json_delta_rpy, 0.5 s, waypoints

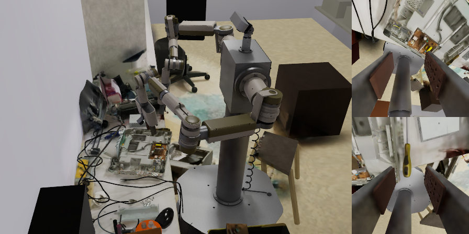R 393 -183 151, 9 -2 -100, -26 -97 -1, 40. L 468 126 241, -16 -10 -98, 38 -92 4, 43. Camera 502 1559 1296, -9 -82 -56, -99 11 0

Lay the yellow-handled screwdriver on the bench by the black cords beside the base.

{"right": {"position": {"x": -20.0, "y": 18.6, "z": -78.0}, "rotation": {"roll": -0.1, "pitch": 0.6, "yaw": -0.2}, "grip": 0.46}, "left": {"position": {"x": 18.6, "y": -106.5, "z": -62.4}, "rotation": {"roll": -1.1, "pitch": 5.1, "yaw": 8.7}}}
